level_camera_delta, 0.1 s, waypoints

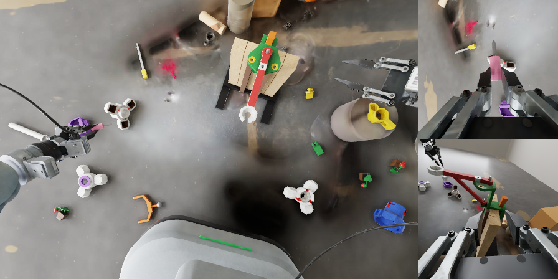R 263 527 182, -85 35 39, 30 -30 91, 36. L -377 705 84, 28 83 47, 9 47 -88, 15. Camera 967, -5 100 7, 100 5 0

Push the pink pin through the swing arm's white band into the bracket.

R500500500501499500501 L537454516512515508485
